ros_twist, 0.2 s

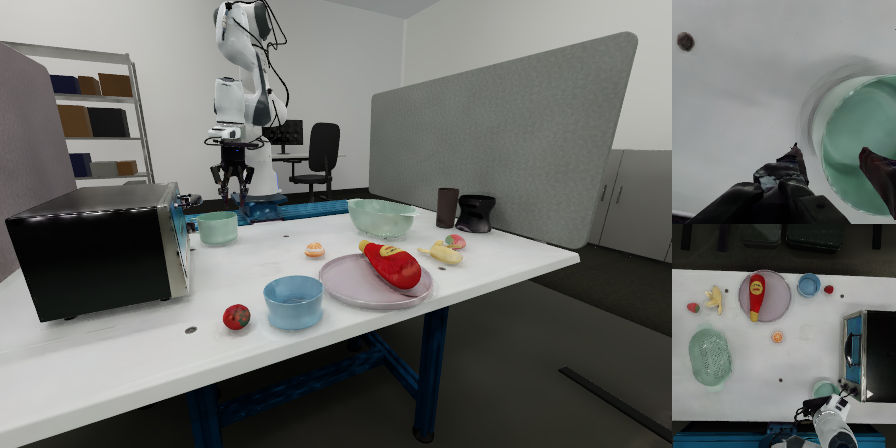R 259 -147 116, 2 -7 -100, 21 -98 8, 42. Camera 1279 -272 325, -86 43 -27, 45 89 0

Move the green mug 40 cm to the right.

twist: {linear: {x: -0.003, y: 0.064, z: 0.193}, angular: {x: 0.03, y: 0.00, z: 0.00}}
gripper: {position: 0.082}
